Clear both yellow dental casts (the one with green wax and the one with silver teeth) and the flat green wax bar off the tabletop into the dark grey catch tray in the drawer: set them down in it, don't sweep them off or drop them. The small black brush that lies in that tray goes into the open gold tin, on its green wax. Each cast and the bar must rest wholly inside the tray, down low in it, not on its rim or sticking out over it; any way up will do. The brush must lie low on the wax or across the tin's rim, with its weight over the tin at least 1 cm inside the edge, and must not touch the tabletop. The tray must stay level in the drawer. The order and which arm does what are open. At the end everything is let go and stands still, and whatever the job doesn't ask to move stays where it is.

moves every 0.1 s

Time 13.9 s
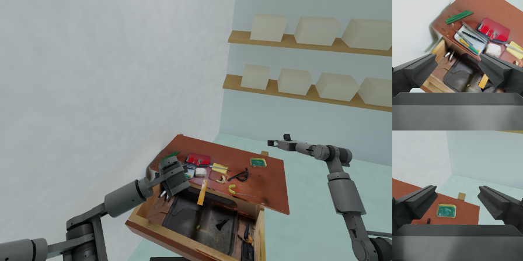C544 R613684414499567574600501500076e616642275 L466693367488590543597500525075e416633288 E500545

B519506499
B519506499
B519506499
B519506499
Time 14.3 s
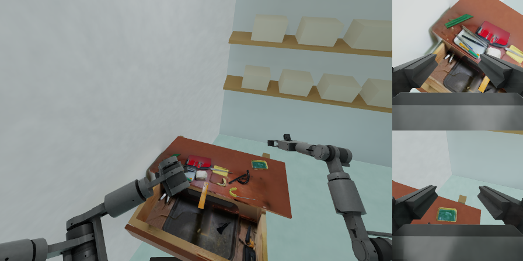C544 R615681417499567574600501500076e618639278 L468690370488590543597500525075e418630292 E500545

B519506499
B520506499
B520506499
B520506499
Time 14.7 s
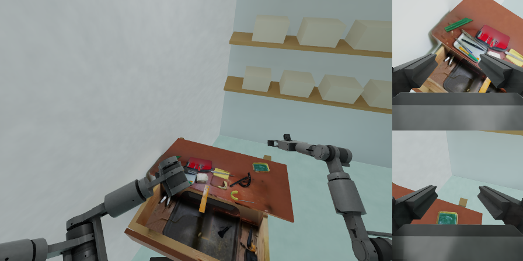C546 R617688410499567574600501500076e620645271 L470696362488590543597500526075e420637284 E500545

B519506499
B519506499
B514505499
B510503499
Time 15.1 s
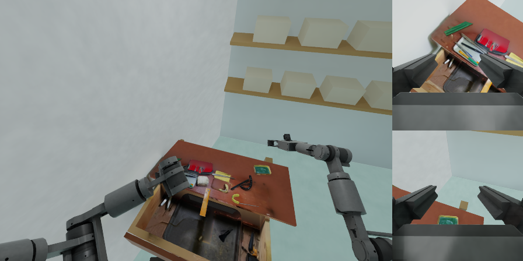C544 R613684417499567574600501500076e617641277 L467693370488590543597500525075e416633291 E500545

B505502500
hold
hold
hold
L499501502499501501500e501499502
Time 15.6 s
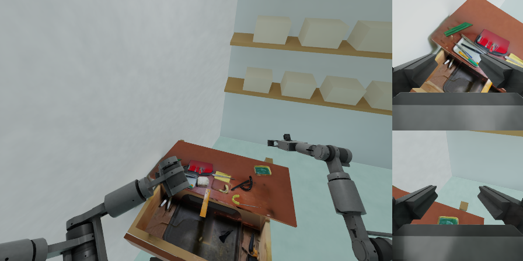C545 R614687412498567574600501501076e619644273 L468695363488590543596500527075e419636284 E500545

L498503506498504503500e502498505
L496506512497507504500e503496508
L494509517495510505500e504495511
L493511520494512506500e505493513
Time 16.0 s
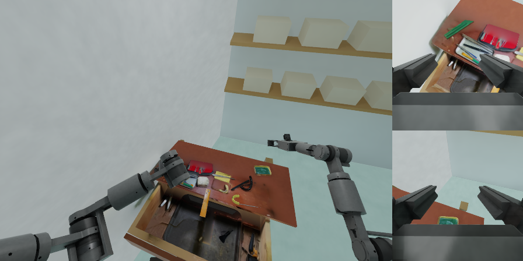C545 R614687412498567574600501501076e619644273 L465699369486591538599510513075e420633288 E500545

L493513521493514506500e506491515
L494513519493515505500e506491515
L495513518492515504500e506490515
L497512515492514503500e507490515
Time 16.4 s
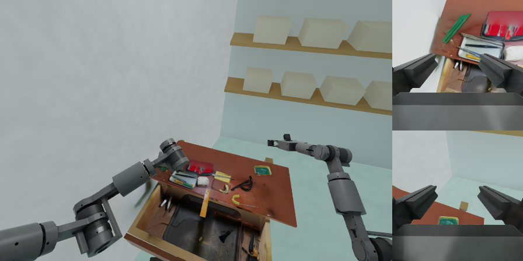C545 R614687412498567574600501501076e619644273 L462705376486594530598518488075e423630294 E500545

L499510512493513502500e506491513
L501509508494512501500e505492510
L501507505496509500500e503494508
L501504503498505500500e502497505
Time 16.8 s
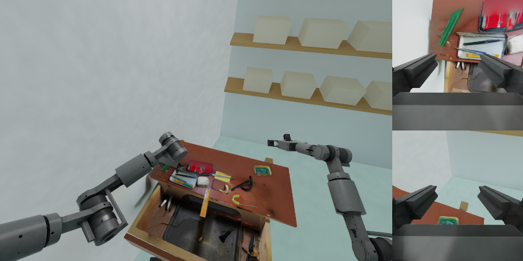C545 R614687412498567574600501501076e619644273 L462708379489596525594518472075e425627298 E500545

L500501502e502498503
L501500501
hold
hold
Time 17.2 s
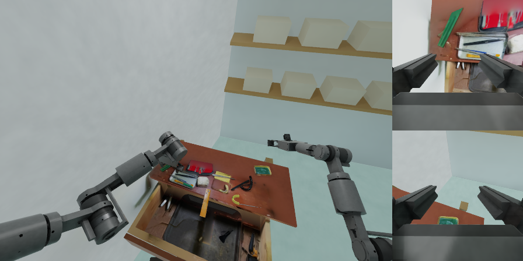C545 R614687412498567574600501501076e619644273 L462709379490597524594518470075e425626299 E500545

hold
L499501502e500499502
L496505507499504500500e500497505
L492509513497508500500e500494510
L489511519496510500500e499490516
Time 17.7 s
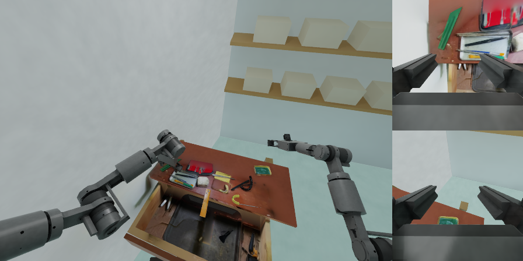C545 R614687412498567574600501501076e619644273 L460712383491597522591517461075e425624302 E500545

L489512522496512500500e499488519
L490513522497514498500e498487519
L493513521497515497500e497486519
L496512518496515497500e499483521
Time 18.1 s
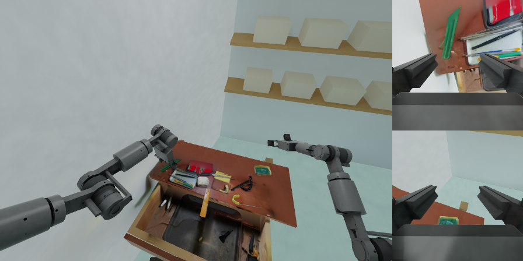C545 R614687412498567574600501501076e619644273 L456717390497598518582512443075e424619309 E500545

L499510516497515496500e499483520
L502508512499514495500e498487515
L505506509499511495500e498489512
L505504505499508496500e500489511
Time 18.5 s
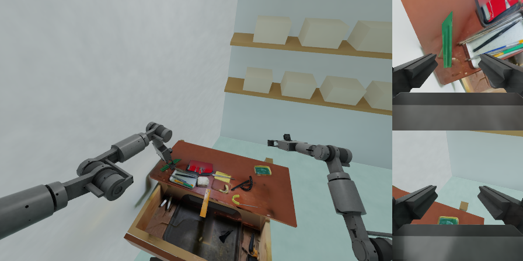C545 R614687412498567574600501501076e619644273 L457722395507599513568505427075e423613316 E500545

L504500504500505498500e500494506
L501501502e500497503
hold
hold
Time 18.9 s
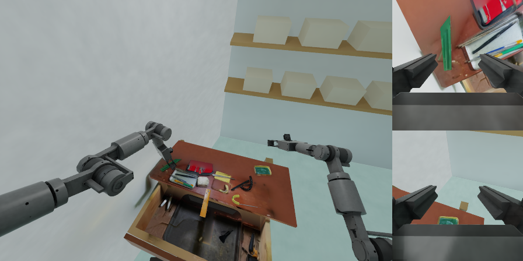C545 R614687412498567574600501501076e619644273 L458722396510599513565504424075e423611318 E500545

hold
hold
R491506498498497499500e499500502
R465520490493490496500e495500505
R436538476487480493500e491500509
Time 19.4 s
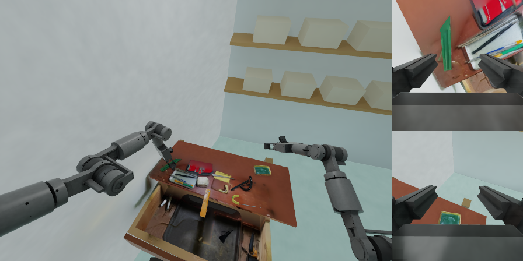C545 R605693409494572569599497512076e618644275 L458722396510599513565504424075e423611318 E500545

R414550460482470489500e487499513
R408555444480464486500e485498515
R414554431479460484500e483497517
R428550420478458483500e483496518
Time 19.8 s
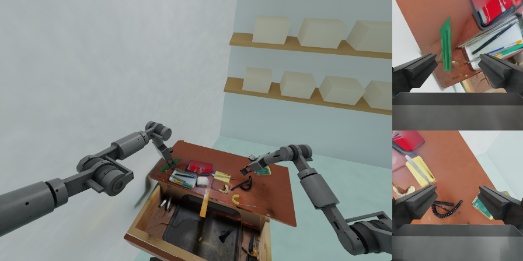C545 R568716382483592536574488566076e612643281 L458722396510599513565504424075e423611318 E500545

R451541419480459483500e485496518
R472532425482462483500e487496516
R489522438484468485500e488495515
R499514453488477488500e491496511
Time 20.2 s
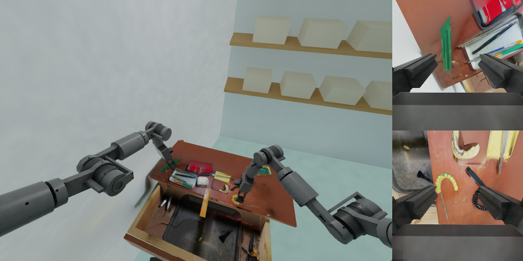C545 R557729354494600506531496595076e606641287 L458722396510599513565504424075e423611318 E500545

R502507474493487493500e495498506
R501503491497495498500e498499502
hold
hold
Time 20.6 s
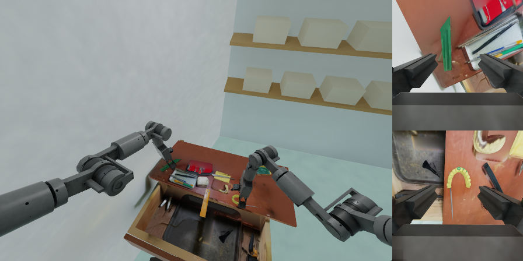C545 R558731347500600500520500598076e605640289 L458722396510599513565504424075e423611318 E500545

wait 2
R499500500500499500490 L497504502500500500465
R498500501500499500490 L495508503500500500465
R497500501501499500492 L494509503500499500474
R497500501 L495508505500499499493
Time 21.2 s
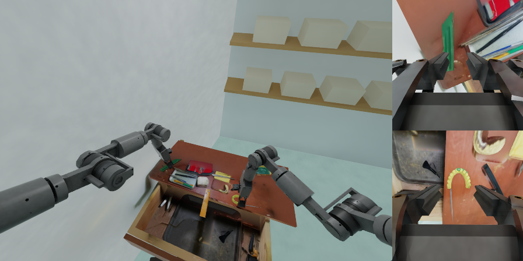C545 R557730348500600500519500598064e605640289 L456725397510599513565504424036e423608320 E500545

L497504504500500500506
R499500501 L497503504
R499501501 L496505504
R498501501 L498504504
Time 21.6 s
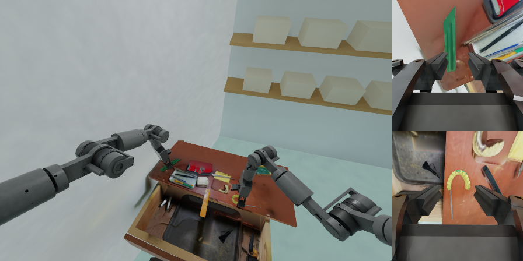C545 R557731348500600500519500598064e604641289 L455727398510599513565504424039e423602325 E500545

L498504504
R499502501 L498506503
R499501500500499499500 L497505503
R499502501 L498506502
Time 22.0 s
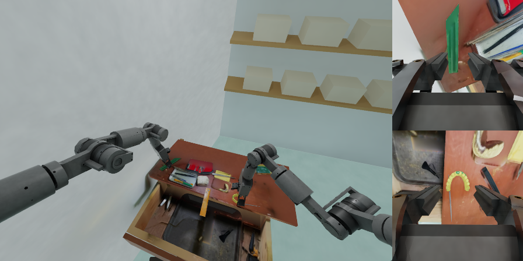C544 R554725351500600500519500598064e601638291 L452724402510599513564504424039e421598330 E500545

R499501501 L498505501
R500502500 L498504502
R500503500 L498505502
L498505501
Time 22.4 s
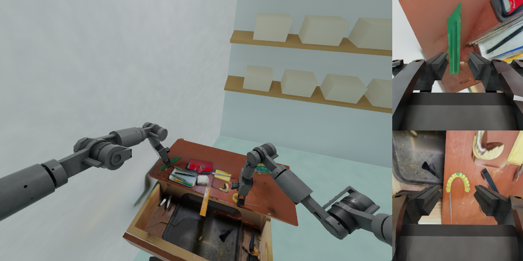C545 R553722352501600500519500598064e601635293 L451721405510599514564504423039e419595332 E500545

L498504501
R500502501 L499504501
L500502500
L499503500
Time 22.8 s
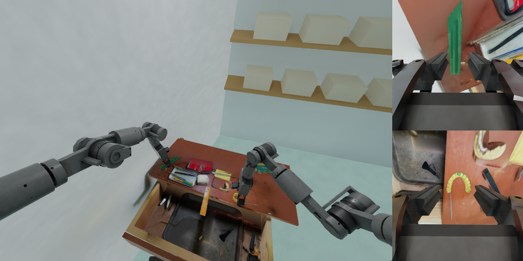C544 R555718354501600500519500598064e602632295 L453718407510599514564504423039e421593334 E500545

R500500500 L499504501
R500501500 L499504501
R500502500 L499504501
L499504501
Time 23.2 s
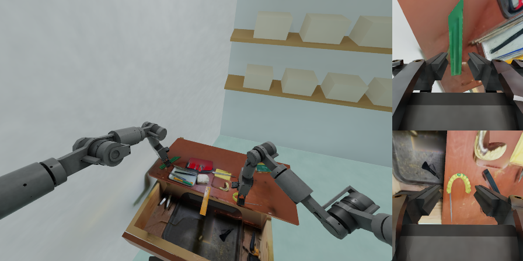C544 R555717354501600500518500598064e602632295 L452718408510599514564504423039e420592334 E500545

R500500500 L499505501
L498504501e495502502
L499502500e495499502
hold
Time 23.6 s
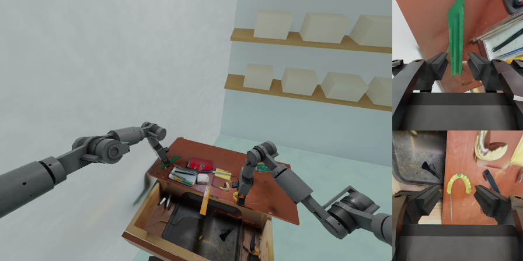C545 R555722348501600500518500598064e603637290 L452724402510599513564504423039e420597330 E500545

hold
hold
hold
R500502500 L500502500
R501503501 L500503500500499499500
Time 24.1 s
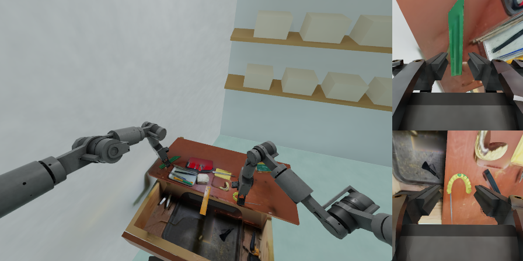C545 R555722348501600500518500598064e603637290 L453724402510599513564504423039e420597330 E500545

R502504501 L500504501
R501503501500500501500 L500504500
R500503501 L500504500
R500504501 L500504500
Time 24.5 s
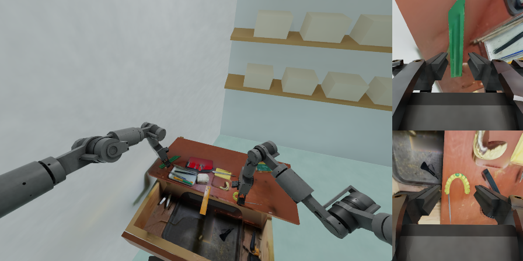C545 R556722349500600500518500598064e604637290 L453724403511598514565503424039e420598330 E500545

R500506500 L500505500
R500504500 L500504500
L499503499
L499502500
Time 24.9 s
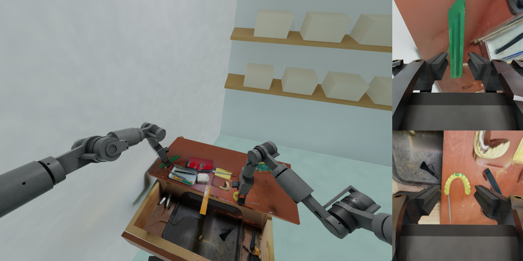C545 R556723349500600500519500598064e604637290 L453725403511598514565504424039e419598330 E500545

hold
hold
hold
R500501500499500500495 L500502500500500500495
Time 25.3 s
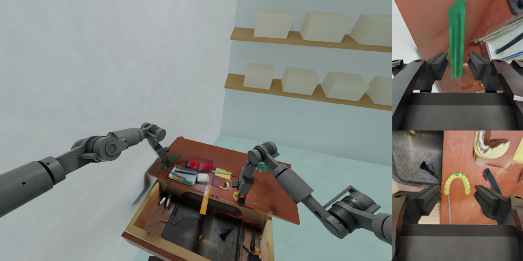C545 R556723349500600500518500598064e604637290 L453725403511598514565504424039e419599330 E500545

R500502500499500500495 L500503500500500500495
R500502500500500500495 L500502500500500500495
R500501500500500500495 L500502500500500500495
R501501500500500500495 L500501500500500500495
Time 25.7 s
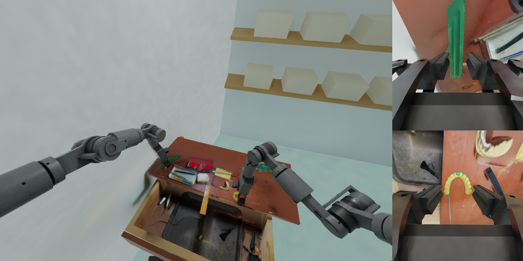C545 R556723349500600499519501598057e604637290 L453725402511598514565504424032e419599329 E500545

R500501500500500500495 L500501500500500500495
R500501499500500500495 L500501500500500500495
R500501500500500500495 L500501501500500500495
R500501500500500500495 L500501501500500500495
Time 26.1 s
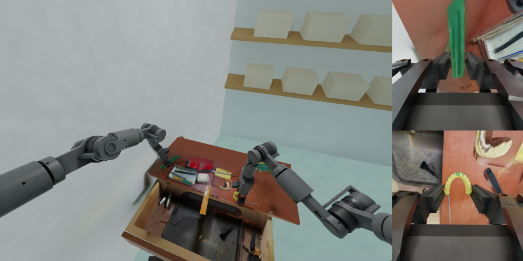C545 R556723349500600500518500598050e604637290 L453725402511598513565503424028e419599330 E500545

R500500500500500500495 L499501501500500500495
R500501500500500500495 L499501500500500500495
R500501500500500500495 L499501501500500500495
R500501500500500500508 L499501501500500501508
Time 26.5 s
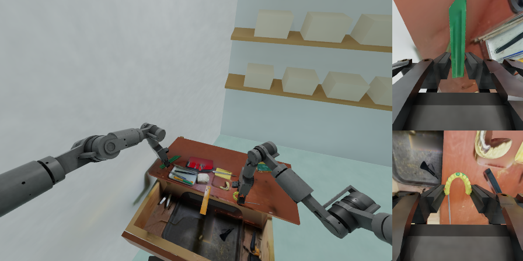C545 R556723349500600500518500598049e604637290 L453725402511598514565503424026e419599330 E500545

hold
hold
hold
hold
R500495500500500500506 L500496500500500500506
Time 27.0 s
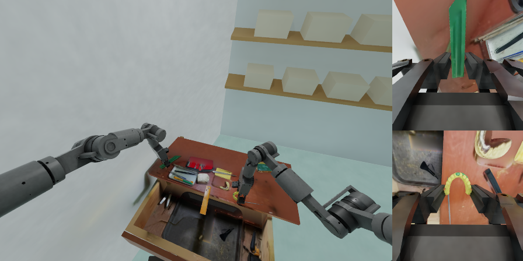C545 R556723349500600500518500598049e604637290 L453725402511598514565504424026e419598330 E500545

R500489500 L500491500
R500486500 L501487499
R500486500e502506503 L501486500e495447532
R500486500e502511503 L501486500e495443536
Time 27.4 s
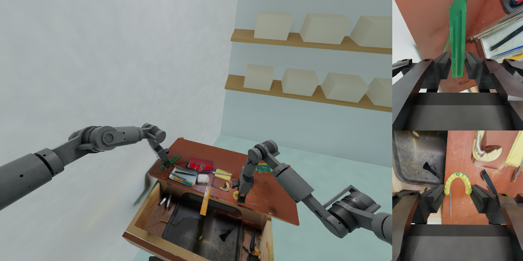C544 R555715354500600500518500598049e603632296 L452720406510599513565503424026e417588338 E500545

R500490500e501509503 L499481506e497460523
R500495500 L501489504
L501497501
hold
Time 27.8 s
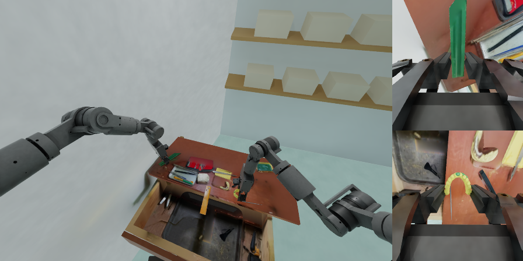C545 R556715349500600500518500598049e604637291 L453717402510598514565504424026e417579339 E500545

hold
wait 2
R486512471496494500500e495505489
R461530414490482499500e484513468
R457530402489480500500e482513463
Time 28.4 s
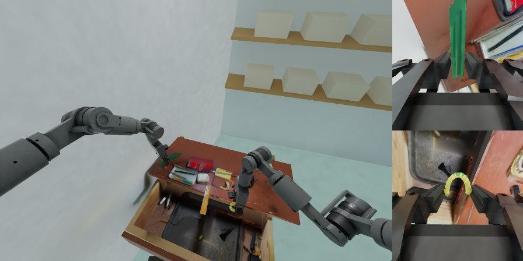C545 R549721334501600494507506600049e601639286 L453717402510598514565504424026e417579339 E500545

R479514449494490500500e491507481
R497503491
hold
hold
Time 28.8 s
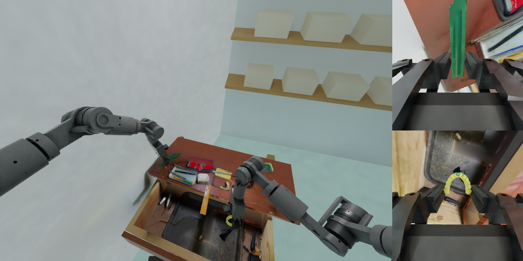C545 R543724319502599487498513599049e598640280 L453717402510598514565504424026e417579339 E500545

hold
R496505498501498501500e499501499
R485517493501493501500e494501497
R474533485501487502500e485500496
R465545476502482503500e480500492
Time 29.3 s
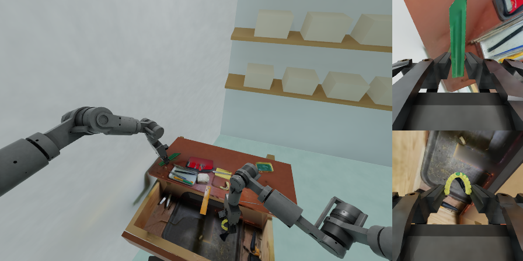C545 R536734316501599490484510598049e595640279 L453717402510598514565504424026e417579339 E500545

R464550474503479502500e477500492
R467550472504477502500e475498492
R474548474504479502500e478498491
R480541478505481501500e479498492
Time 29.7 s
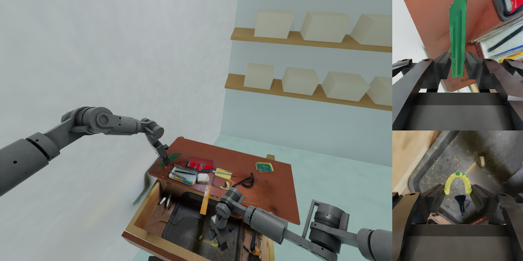C545 R524755304501600496453504588049e586640275 L453717402510598514565504424026e417579339 E500545

R486529486504485501500e484498494
R493518492502491501500e491499496
R497507497501497500500e497500499
hold
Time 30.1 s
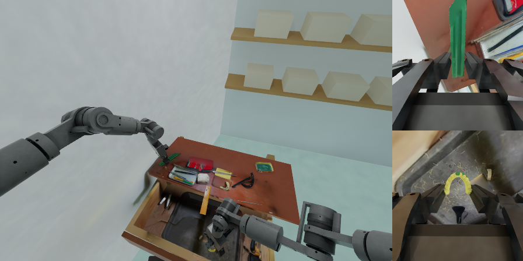C545 R521762301500600499443501582049e582639274 L453717402510598514565504424026e417579339 E500545

hold
hold
hold
L498501500499499500500e500503499
L493500498497496502500e502505498
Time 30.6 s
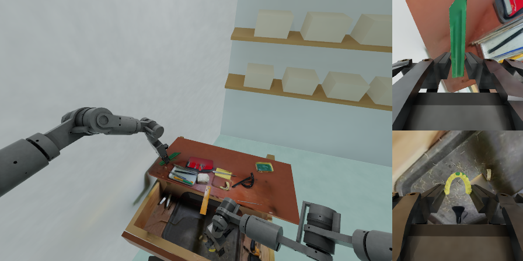C545 R521762301500600500443500582049e582639274 L453717403511598514566504425026e417580339 E500545

L489499495495492503500e506506496
L488497490494490504500e509507494
L491493486492488505500e511508493
L499487482490487504500e514512490
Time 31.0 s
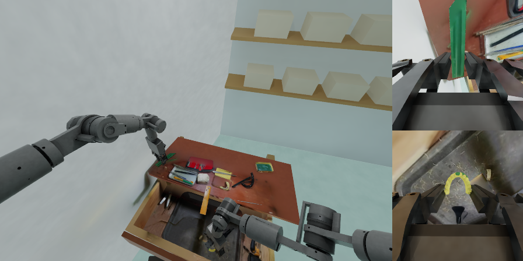C545 R521762301500600500443500582049e582639274 L448715399503600506576501435026e421583337 E500545

L509483475489487503500e516511489
L518479468489489502500e516512487
L528475463489492501500e516510487
L537472457488494499500e512512487
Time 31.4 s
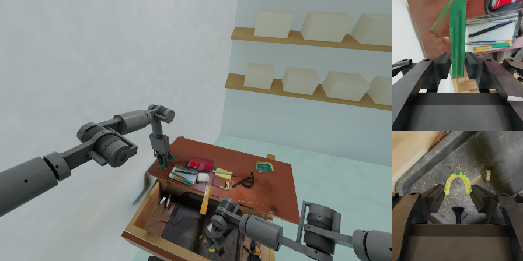C545 R521761301500600499443501582049e582639274 L457703384501599487587493451026e429587331 E500545

L538471453488497499500e511511488
L536469453488500499500e513509488
L534469454489503499500e513508489
L527472461492503500500e511506490
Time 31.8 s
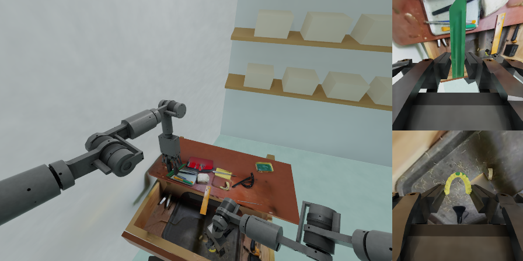C545 R521762301501600499443501582049e582639274 L471691365502596471587484453026e434592326 E500545

L520479469494503500500e506505492
L510489479496503500500e503503496
L504496492e501502499
hold
